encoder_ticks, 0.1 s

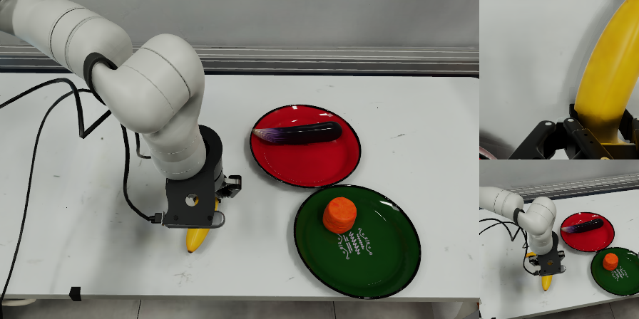R joints 31 61 180 -125 -80 -95 -54, 416 55 32, 22 13 -97, -50 87 0, 45. Camera 102 -203 657, 54 31 -78, 50 -86 0
2405,2740,4091,621,1142,968,1433,45

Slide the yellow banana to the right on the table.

2403,2754,4095,628,1140,971,1414,0
